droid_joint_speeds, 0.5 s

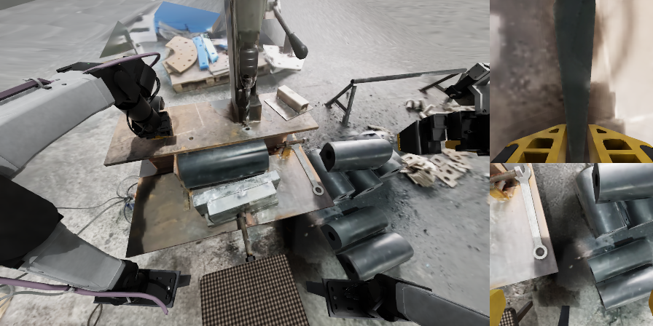R joints -12 76 98 -83 -6 -12, 277 -349 319, 51 2 -86, 3 -100 0, 94. L joints -3 103 95 -62 -6 -18, 411 303 182, 35 9 -93, 26 -96 1, 13. Camera 45 16 560, 57 3 -82, 4 -100 0

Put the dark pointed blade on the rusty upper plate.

[0.00, 0.00, 0.00, 0.00, 0.00, 0.00, 0.00, 0.00, -0.01, 0.00, 0.00, 0.00, 0.00, 0.91]
